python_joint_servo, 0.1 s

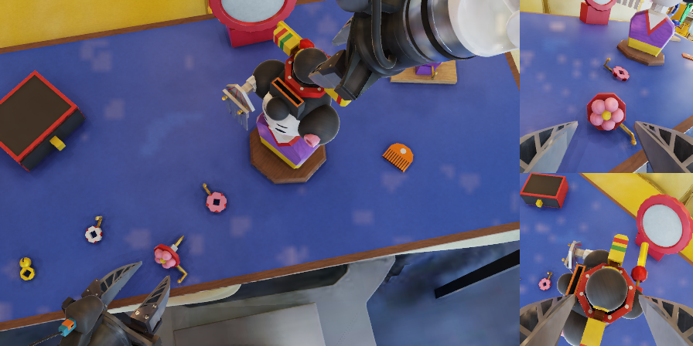R joints 47 -25 -48 -126 104 42 -2, 407 -105 471, 37 43 -82, 76 -65 0, 53. L joints 22 -11 68 -118 -49 -50 25, 227 167 248, 71 -56 -42, -51 -82 24, 48. Camera 78 31 1036, 34 -5 -94, -15 -99 0
right.servo_j([0.819, -0.436, -0.830, -2.191, 1.811, 0.731, -0.031])
right.gripper.move(0.053)
left.servo_j([0.379, -0.191, 1.187, -2.052, -0.849, -0.879, 0.430])
left.gripper.move(0.048)

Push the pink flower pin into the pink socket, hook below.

right.servo_j([0.802, -0.460, -0.834, -2.183, 1.815, 0.704, -0.040])
right.gripper.move(0.054)
left.servo_j([0.401, -0.231, 1.172, -2.046, -0.852, -0.890, 0.474])
left.gripper.move(0.049)
